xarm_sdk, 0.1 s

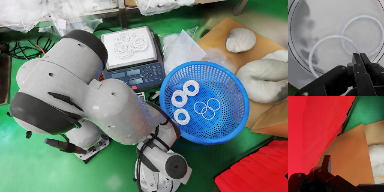R 348 -361 399, 48 -2 -88, -1 100 -3, 89. L 134 -53 51, 3 4 -100, 51 86 5, 5. Camera 55 3 963, 26 27 -93, 71 -71 0
right.set_servo_cartesian([348.2, -361.2, 398.9, -178.1, 28.4, -178.4])
right.set_gripper_position(850)
left.set_servo_cartesian([133.8, -53.1, 51.0, 177.2, 0.2, 149.1])
left.set_gripper_position(52)

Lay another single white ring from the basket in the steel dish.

left.set_servo_cartesian([128.6, -69.0, 32.6, 180.2, -0.3, 150.0])
left.set_gripper_position(0)
